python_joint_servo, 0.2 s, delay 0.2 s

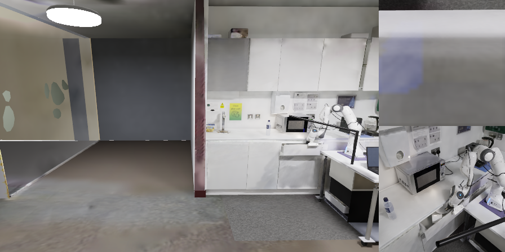R joints 46 30 15 -131 -85 152 135, 443 -262 -168, 2 -42 -91, 100 5 0, 0. Camera 2028 2629 789, 2 -98 -21, -100 -2 0
arm.servo_j([0.798, 0.523, 0.265, -2.294, -1.478, 2.662, 2.360])
arm.gripper.move(0.000)

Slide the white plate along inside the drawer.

arm.servo_j([0.771, 0.488, 0.255, -2.363, -1.497, 2.706, 2.376])
